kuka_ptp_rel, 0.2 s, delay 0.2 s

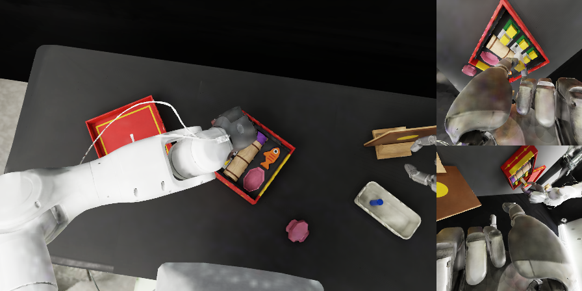R joints 20 -72 67 92 -83 8 14, 455 -331 238, 14 62 -77, -97 23 1, 30, tips -50 -75 196, -46 -113 196, -26 -77 96, -8 -80 90, 10 -87 79. L joints 74 -37 0 95 -122 26 -14, 449 35 118, 10 7 -99, 89 -46 5, 15, tips -44 83 191, -43 107 192, -25 79 99, -6 81 93, 14 87 84. Camera 257 46 1030, 19 3 -98, 18 -98 0

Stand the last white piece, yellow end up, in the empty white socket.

R: GRIP(32.2)
L: PTP_REL {A1 0.01, A2 -0.06, A3 0.02, A4 0.11, A5 0.00, A6 -0.06, A7 0.08}
L: GRIP(0.0)
